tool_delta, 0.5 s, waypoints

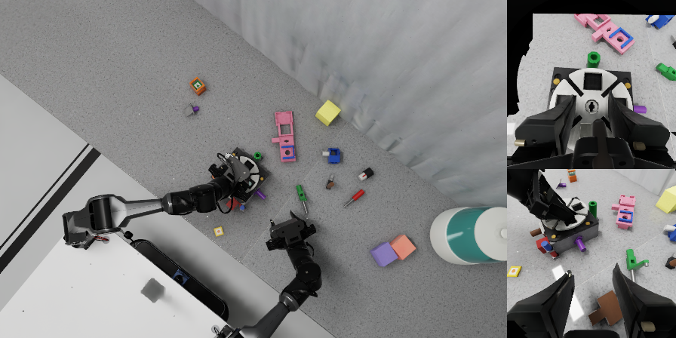R 99 1418 84, -28 64 72, 93 0 36, 53. L -28 1434 219, 40 80 45, 76 -1 -65, 46. Camera 1503, 1 99 16, 100 -1 0

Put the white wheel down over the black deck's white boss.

R500500500500500500499 L496500504501499500512
